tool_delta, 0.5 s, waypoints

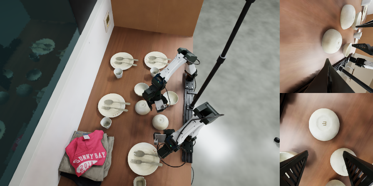R 123 1165 598, 8 96 -28, -96 0 -29, 87. L 175 1177 422, -11 73 68, -6 -68 73, 0. Camera 1252, 0 85 53, 100 0 0

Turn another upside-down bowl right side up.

R498499519501496496501 L491497522484514480500
